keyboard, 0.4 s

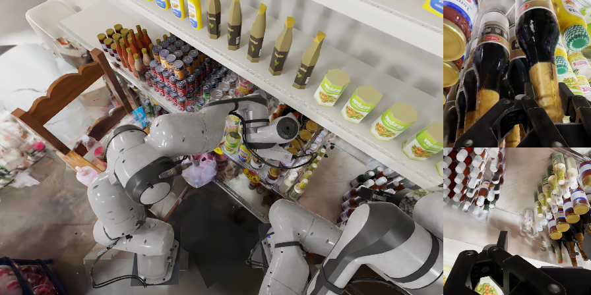R 438 611 181, 20 88 43, -94 5 34, 89. L 221 893 546, 4 88 47, -98 -5 18, 35. Camera 1275, 1 88 48, 100 -1 0

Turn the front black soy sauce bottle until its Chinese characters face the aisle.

L> d1 r10 s4 e1 x35
